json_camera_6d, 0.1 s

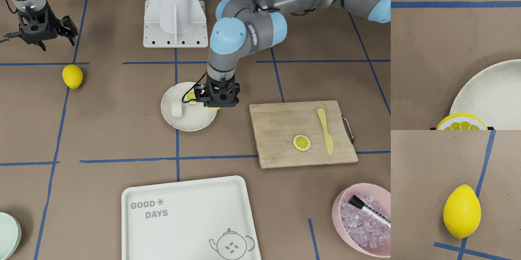R -449 -276 828, -8 35 93, -95 24 -17, 87. L 61 -90 842, -5 41 91, -100 3 -6, 57. Camera 801, 5 -41 -91
{"right": {"position": [-0.449, -0.276, 0.828], "rotation": [0.289, 0.904, -0.315, -0.954, 0.244, -0.174], "gripper": 0.087}, "left": {"position": [0.061, -0.090, 0.842], "rotation": [0.052, 0.911, -0.410, -0.998, 0.029, -0.063], "gripper": 0.057}}

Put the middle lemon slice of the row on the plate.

{"right": {"position": [-0.449, -0.276, 0.828], "rotation": [0.288, 0.904, -0.315, -0.954, 0.244, -0.173], "gripper": 0.087}, "left": {"position": [0.013, -0.088, 0.877], "rotation": [0.048, 0.911, -0.409, -0.998, 0.026, -0.060], "gripper": 0.043}}
